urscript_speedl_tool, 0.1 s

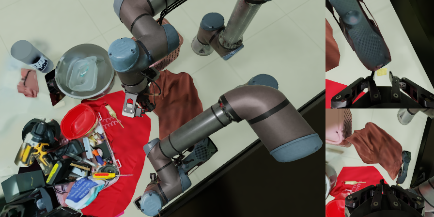R -73 664 163, 8 97 -23, 69 -22 -69, 0. L -40 937 -179, -1 100 0, 12 0 -99, 50. Camera 956, 0 97 24, 100 0 0

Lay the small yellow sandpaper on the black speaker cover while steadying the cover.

speedl(in_tool([0.000, 0.000, 0.000, 0.00, 0.00, 0.00]), a=5) # right
rq_move(254) # right
speedl(in_tool([-0.002, -0.005, 0.010, 0.01, 0.05, -0.19]), a=5) # left
rq_move(110) # left
